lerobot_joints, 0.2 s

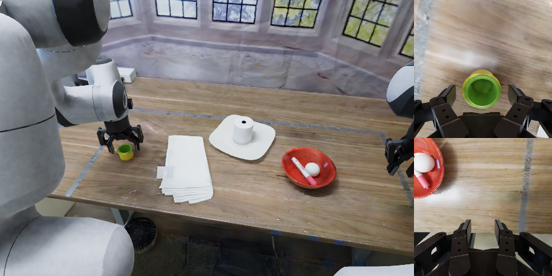R joints -3 -12 -18 -149 -5 137 -62, 399 -400 190, 0 1 -100, 0 -100 -1, 36. L joints 7 22 8 -133 -7 154 -39, 495 393 38, -1 0 -100, 26 -96 0, 75. Camera -120 -2 703, 73 13 -67, 17 -99 0
{"right_j1.pos": -2.8, "right_j2.pos": -12.4, "right_j3.pos": -18.1, "right_j4.pos": -148.7, "right_j5.pos": -5.3, "right_j6.pos": 136.7, "right_j7.pos": -61.9, "right_grip.pos": 42, "left_j1.pos": 7.2, "left_j2.pos": 21.9, "left_j3.pos": 8.2, "left_j4.pos": -133.5, "left_j5.pos": -7.2, "left_j6.pos": 154.1, "left_j7.pos": -39.1, "left_grip.pos": 89}

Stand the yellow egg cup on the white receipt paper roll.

{"right_j1.pos": -2.8, "right_j2.pos": -12.4, "right_j3.pos": -18.1, "right_j4.pos": -148.7, "right_j5.pos": -5.3, "right_j6.pos": 136.7, "right_j7.pos": -61.9, "right_grip.pos": 42, "left_j1.pos": 7.6, "left_j2.pos": 22.8, "left_j3.pos": 7.9, "left_j4.pos": -132.9, "left_j5.pos": -7.5, "left_j6.pos": 154.9, "left_j7.pos": -38.4, "left_grip.pos": 89}
